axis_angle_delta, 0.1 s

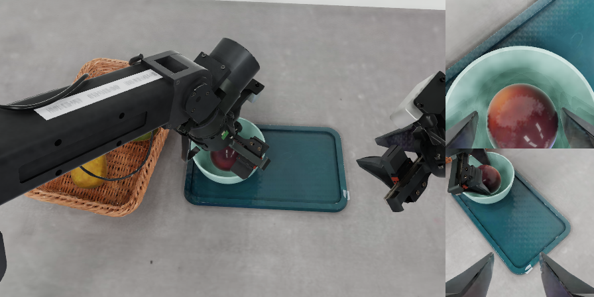R 349 -202 175, 43 50 -75, 75 -66 -1, 40. L 424 -12 54, 29 -21 -93, -60 -80 -1, 71. Camera 72 -20 608, 54 2 -84, 4 -100 0

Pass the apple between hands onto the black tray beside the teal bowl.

right position: 0.0 0.0 0.0; gripper: 4.0
left position: -0.2 0.1 1.3; rotation: -0.43 -0.90 0.06 0.1; gripper: 7.1
